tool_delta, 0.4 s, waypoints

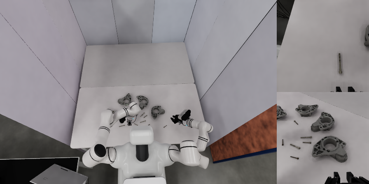R 275 1242 439, -48 74 46, 72 4 69, 20. L -101 1331 423, -20 98 -4, -22 0 98, 19. Camera 1386, -1 88 48, 100 1 0

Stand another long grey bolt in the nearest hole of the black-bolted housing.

R500500500500500500499 L524501523500500499501
